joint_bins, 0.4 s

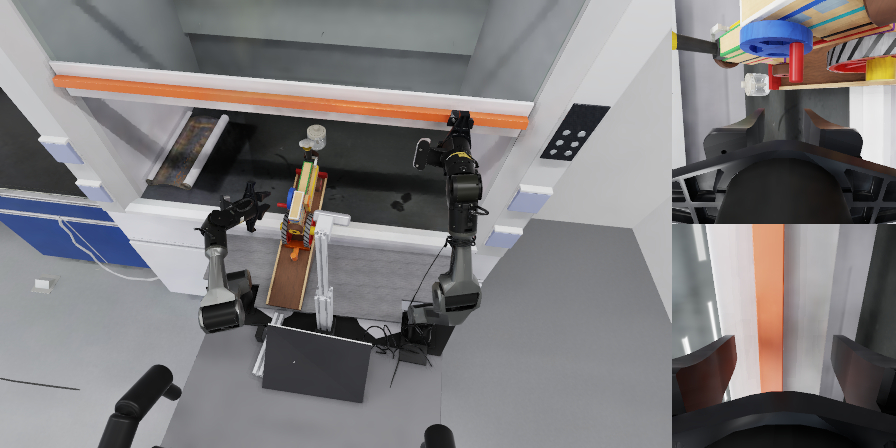R joints 19 71 -120 -16 64 -81, 279 -258 518, 99 6 -14, -14 -2 -99, 71. L joints 24 40 -35 -54 51 -35, 235 245 188, 83 -33 -45, -47 1 -88, 37. Camera -461 -101 1108, 57 10 -82, 17 -98 1

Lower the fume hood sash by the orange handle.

128 128 128 128 128 128 207 130 127 128 127 129 130 112
